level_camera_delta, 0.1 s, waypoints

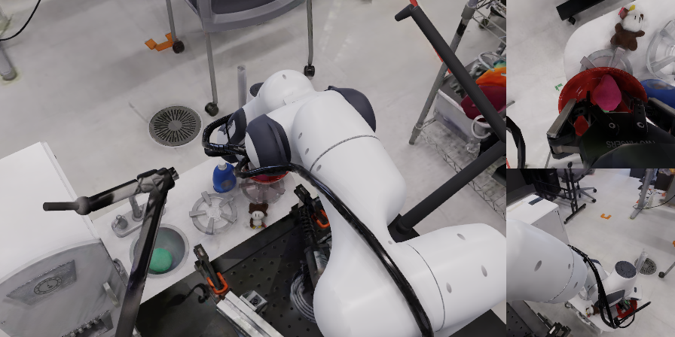R 31 1250 851, 1 100 0, -97 1 -24, 68. Camera 1304, 0 82 57, 100 0 0

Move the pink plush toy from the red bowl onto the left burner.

R499501504500503500499
